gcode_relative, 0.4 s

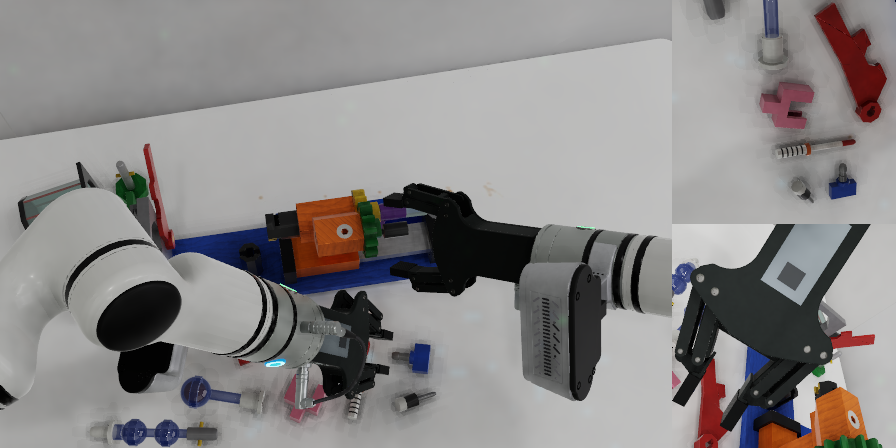R 403 -53 163, 50 70 -51, 70 1 71, 61. L 310 -12 126, 7 -51 -86, 93 -27 24, 24. Camera 110 55 785, 45 -7 -89, -15 -99 0

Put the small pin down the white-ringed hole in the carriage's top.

T1 G91 G1 X0.0 Y0.0 Z0.0 A0.0 B0.0 C0.0 S62.0
T2 G91 G1 X-11.6 Y-6.2 Z-15.0 A-1.1 B6.9 C13.5 S25.0
